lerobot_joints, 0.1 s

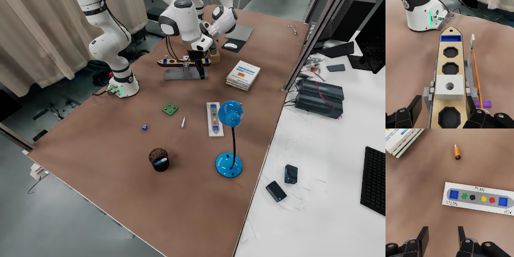R joints -4 -10 10 -135 15 137 -41, 521 -436 258, 18 17 -97, 62 -78 -2, 44. L joints -27 59 -43 -67 -11 113 100, 317 -168 175, -61 -38 -69, -52 85 -2, 64. Camera 856 -1152 849, -28 52 -81, 88 47 -1
{"right_j1.pos": -3.6, "right_j2.pos": -10.3, "right_j3.pos": 9.7, "right_j4.pos": -135.5, "right_j5.pos": 15.0, "right_j6.pos": 136.9, "right_j7.pos": -41.3, "right_grip.pos": 50, "left_j1.pos": -26.7, "left_j2.pos": 58.7, "left_j3.pos": -43.0, "left_j4.pos": -66.8, "left_j5.pos": -11.3, "left_j6.pos": 112.6, "left_j7.pos": 100.1, "left_grip.pos": 72}

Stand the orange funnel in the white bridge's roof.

{"right_j1.pos": -1.7, "right_j2.pos": 5.4, "right_j3.pos": 9.6, "right_j4.pos": -127.7, "right_j5.pos": 29.3, "right_j6.pos": 148.9, "right_j7.pos": -58.9, "right_grip.pos": 50, "left_j1.pos": -26.2, "left_j2.pos": 58.3, "left_j3.pos": -43.1, "left_j4.pos": -66.8, "left_j5.pos": -11.6, "left_j6.pos": 111.0, "left_j7.pos": 99.8, "left_grip.pos": 72}
